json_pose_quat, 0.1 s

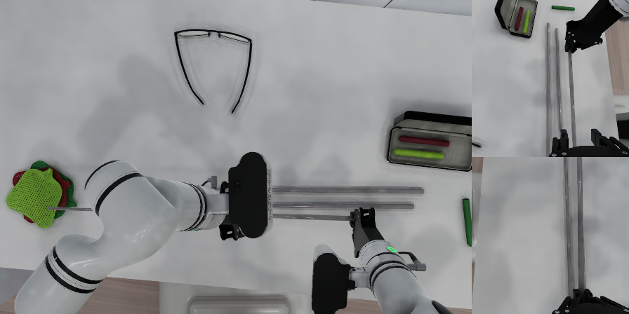R 303 -202 82, 20 -1 -98, 98 -2 20, 8. L 327 1 145, -20 -34 -92, -98 0 21, 40. Camera 454 -5 860, -5 2 -100, 1 -100 -2
{"right": {"position": [0.303, -0.202, 0.082], "rotation": [0.075, 0.711, 0.696, 0.070], "gripper": 0.008}, "left": {"position": [0.327, 0.001, 0.145], "rotation": [0.194, 0.706, -0.679, 0.047], "gripper": 0.040}}

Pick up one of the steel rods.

{"right": {"position": [0.310, -0.148, 0.095], "rotation": [0.103, 0.702, 0.697, 0.103], "gripper": 0.000}, "left": {"rotation": [0.195, 0.706, -0.679, 0.048]}}
